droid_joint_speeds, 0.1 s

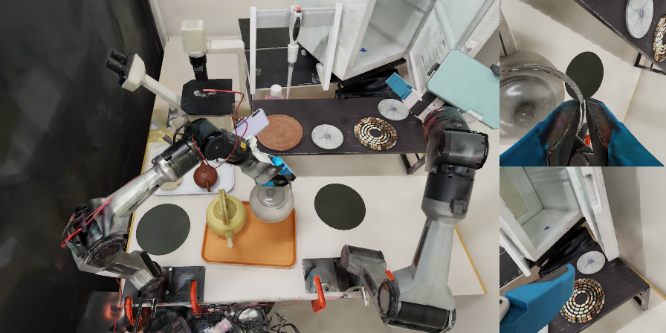R joints -14 53 -86 -11 59 165, 304 -394 439, 84 -38 -39, -50 -82 -28, 110. L joints -51 85 -89 -10 60 65, 198 -104 250, 21 -57 -79, 28 -74 61, 5. Camera -182 11 905, 54 -2 -84, -5 -100 -1

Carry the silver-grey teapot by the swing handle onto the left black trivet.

[0.00, 0.00, 0.00, 0.00, 0.00, 0.00, 0.23, 0.26, -0.09, -0.05, 0.02, 0.02, -0.08, 1.00]
